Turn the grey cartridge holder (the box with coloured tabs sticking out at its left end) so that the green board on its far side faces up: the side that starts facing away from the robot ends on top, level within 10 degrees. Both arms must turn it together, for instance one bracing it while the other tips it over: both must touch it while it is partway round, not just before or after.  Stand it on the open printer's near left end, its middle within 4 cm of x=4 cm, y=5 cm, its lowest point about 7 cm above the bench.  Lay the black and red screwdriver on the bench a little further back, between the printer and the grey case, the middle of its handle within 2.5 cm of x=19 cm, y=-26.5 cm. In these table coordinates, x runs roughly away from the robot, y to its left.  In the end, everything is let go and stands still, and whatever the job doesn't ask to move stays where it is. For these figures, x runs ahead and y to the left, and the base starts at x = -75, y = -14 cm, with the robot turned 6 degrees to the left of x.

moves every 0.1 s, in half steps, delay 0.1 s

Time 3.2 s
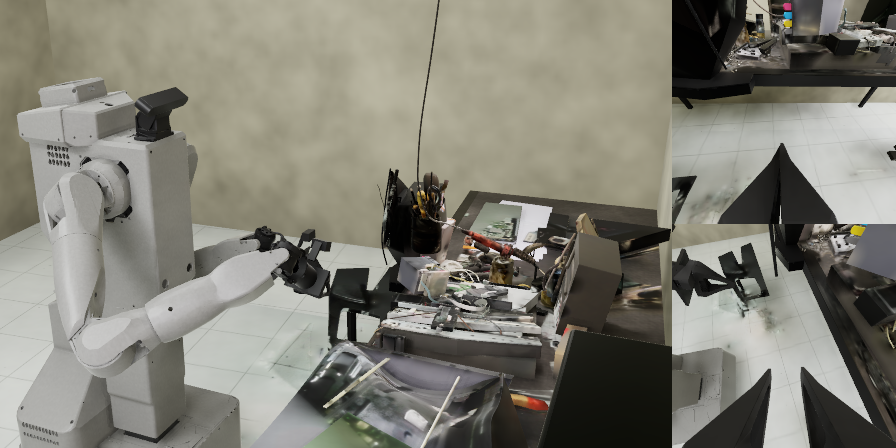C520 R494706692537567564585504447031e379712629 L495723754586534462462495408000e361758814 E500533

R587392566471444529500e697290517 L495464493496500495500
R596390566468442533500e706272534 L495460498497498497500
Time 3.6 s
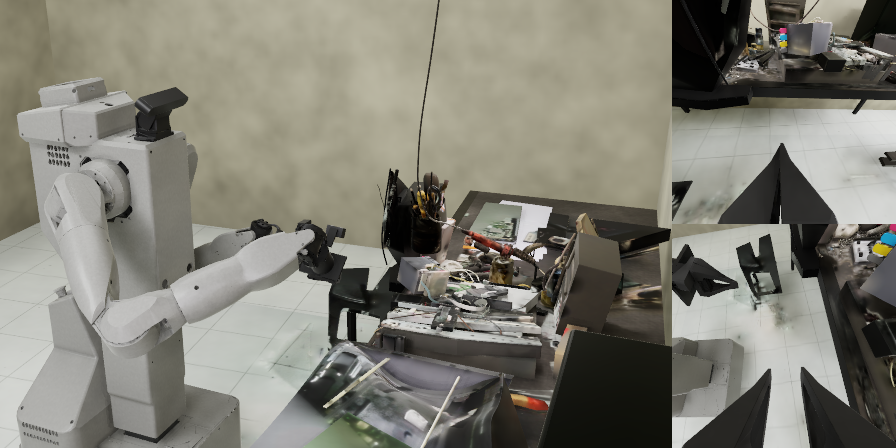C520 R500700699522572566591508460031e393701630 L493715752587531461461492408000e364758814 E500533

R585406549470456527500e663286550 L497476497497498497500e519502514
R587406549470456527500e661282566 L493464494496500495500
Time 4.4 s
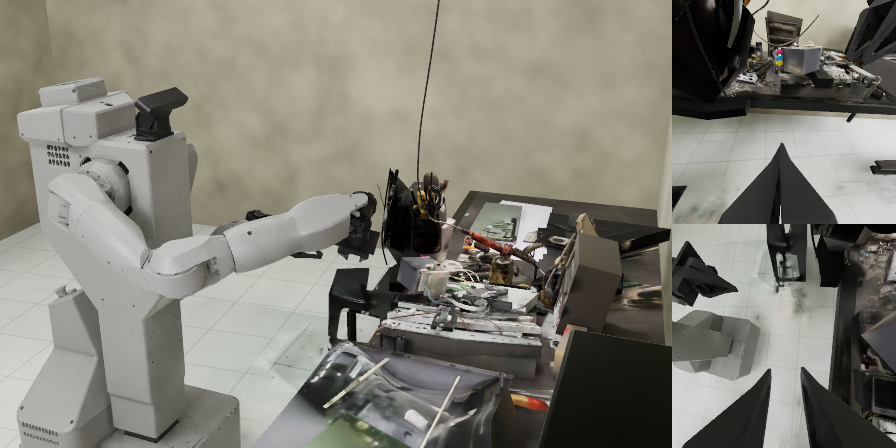C520 R514690709491581558596522484031e420668641 L490706750587527458460488409000e369759814 E500533

R544446517486484508500e557384561 L502482504
R535456512489488505500e542406550 L500488500
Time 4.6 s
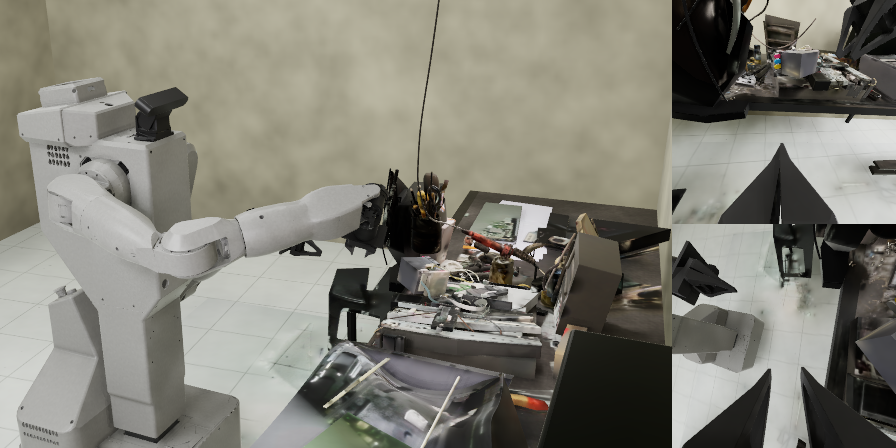C520 R516688710486583555596524487031e424662644 L490705750587527459460489409000e370759816 E500533

R526466511492490501500e529432540 L499486498497498499500e515500511
R517476510494492500500 L499484498e519500516
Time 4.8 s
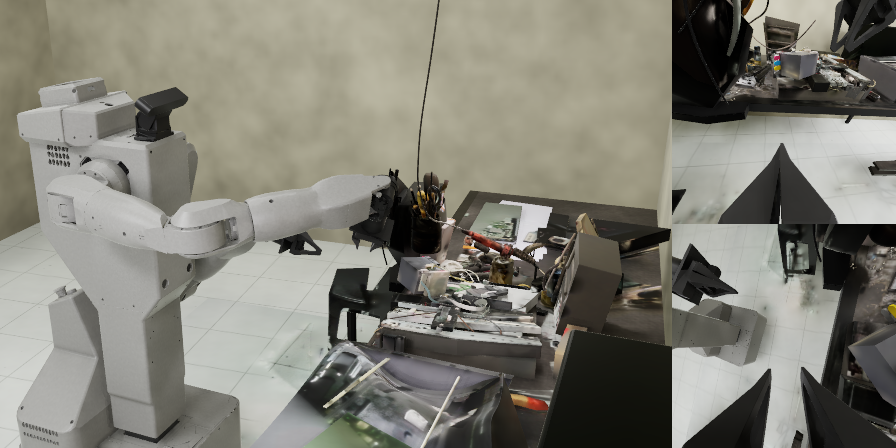C520 R519684712483584551596526490031e427654649 L490704750588526459461489409000e371759816 E500533

R509490507496494502500 L499486498
R506504500 L503490503
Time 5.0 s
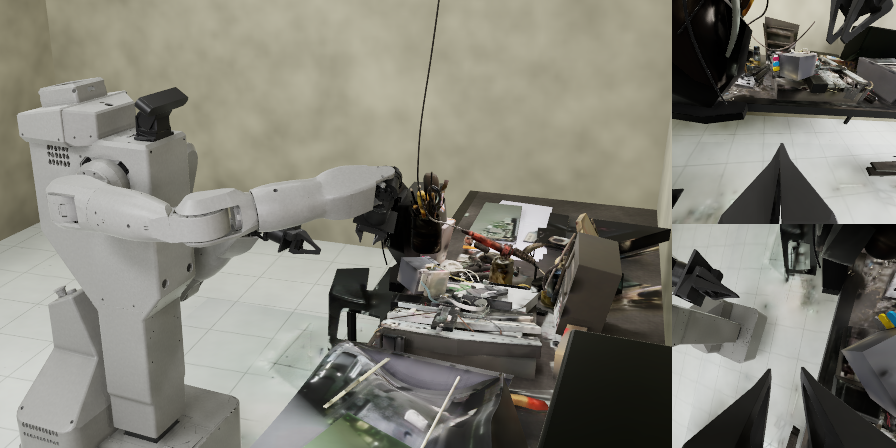C520 R521681713481585550596526493031e429650652 L490703750587526459461488409000e373759817 E500533

R502508499e500486500 L503496501
R500504496e496488495
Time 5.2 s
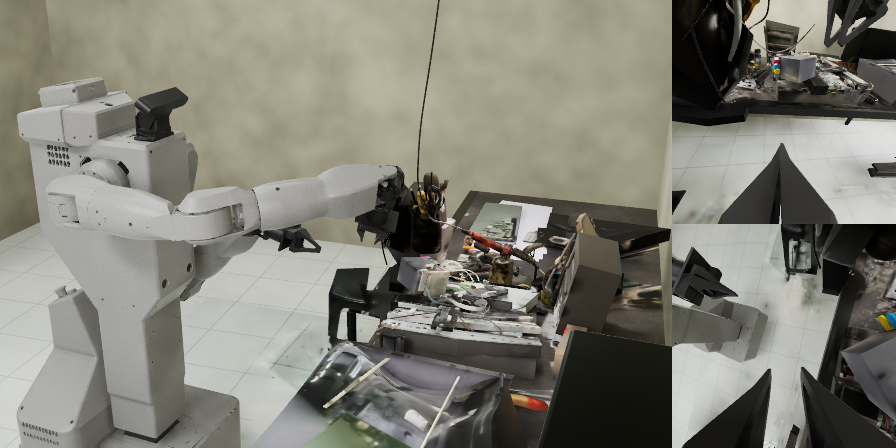C520 R521682713480585550596527493031e430650653 L490702750588525459461489409000e373759818 E500533

R502500495
R503494497
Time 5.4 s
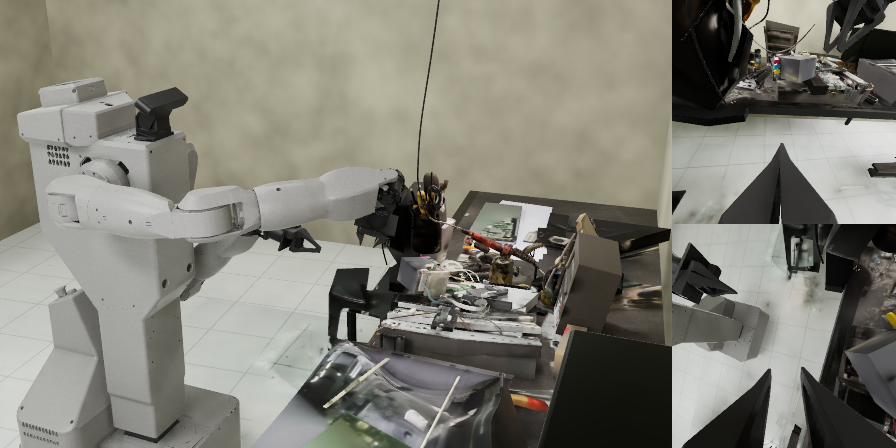C520 R521683713479585549596528493031e430649653 L490702750588525459461489409000e373759818 E500533

hold
hold
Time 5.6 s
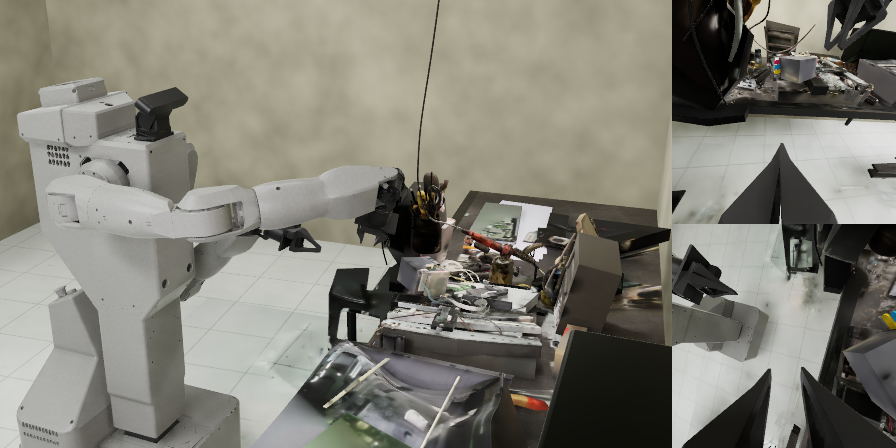C520 R521682713480585549596527493031e430649653 L490702750588525459461488409000e373759817 E500533

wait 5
B505500500
B510499500
B515499500
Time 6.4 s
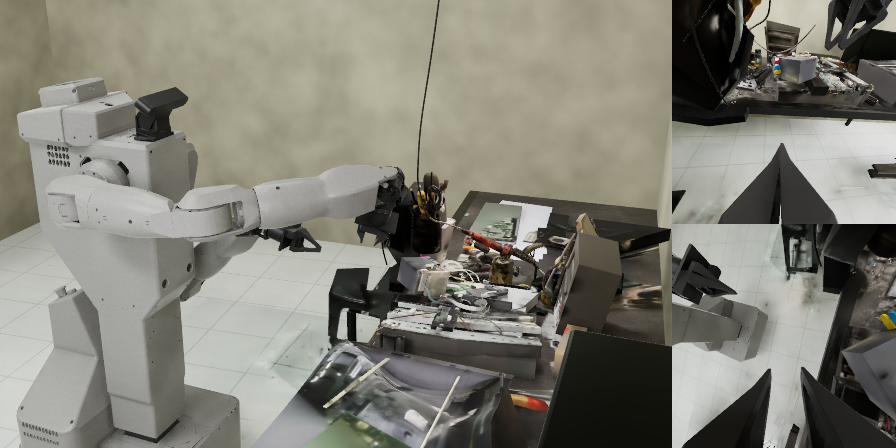C520 R521682713480585549596526493031e431648653 L490702750588525460461488409000e374759817 E500533

B518498500
B519498500
